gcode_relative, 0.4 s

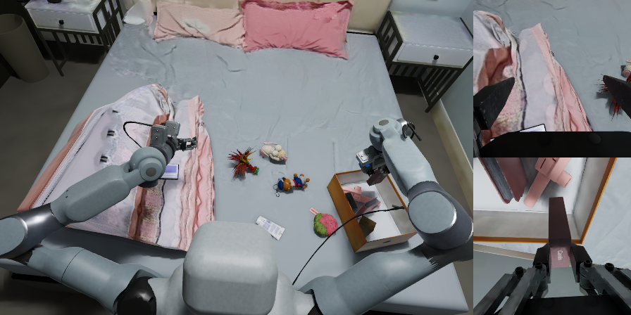R 529 -533 180, 16 -38 -91, 92 40 0, 22. L 551 226 286, 82 -8 -57, -11 -99 -1, 101. Camera -95 -9 1115, 56 3 -83, 8 -100 2

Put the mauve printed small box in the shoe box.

T1 G91 G1 X0.0 Y-16.1 Z-43.7 A0.3 B-0.1 C-5.7 S0.0
